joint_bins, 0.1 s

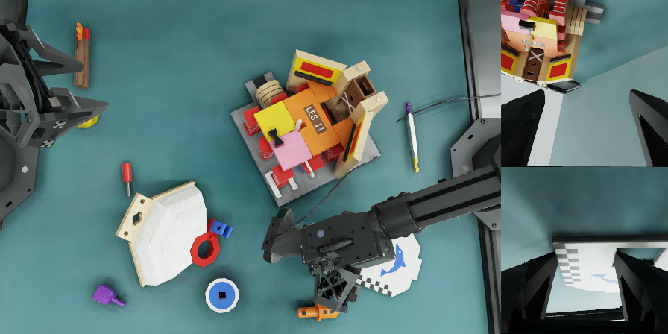R joints 20 24 18 19 72 30, -174 -196 12, -18 -48 -86, 93 -36 1, 43. L joints -1 -43 36 18 61 138, 47 206 280, 23 -58 -78, 83 54 -15, 62. Camera -158 14 784, 21 -3 -98, 0 -100 3

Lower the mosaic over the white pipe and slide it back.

128 126 129 128 128 129 0 128 128 128 128 128 128 217
